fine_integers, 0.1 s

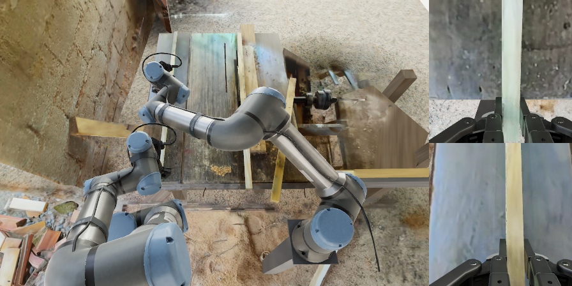R 709 261 29, 42 -1 -91, -1 -100 0, 18. L 247 267 30, 1 -1 -100, -1 -100 1, 18. Camera -175 25 1043, 50 1 -86, -1 -100 -1
70872,26119,2897,30634,-166,6684,1814,24664,26694,3009,31360,-139,110,1821

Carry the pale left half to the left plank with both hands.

70885,26138,2209,30617,-134,6673,0,24566,26647,2408,31360,-108,68,3
